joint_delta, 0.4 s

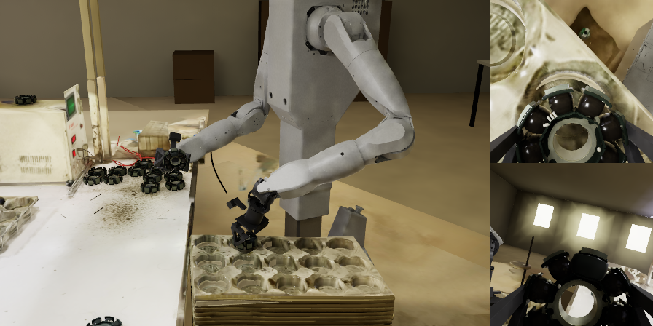R joints -14 -5 18 63 -30 37 78, 565 50 263, 7 91 40, 95 -18 25, 81. L joints -6 50 -28 -95 0 29 42, 406 297 35, 18 -36 -92, -89 -45 0, 81. Torso joints -130. Base. Head 0 63. Camera 1012 1686 858, -38 -86 -34, -92 40 0

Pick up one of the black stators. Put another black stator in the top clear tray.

R500500500500500500500485 L505492494518496489497485 B500500500
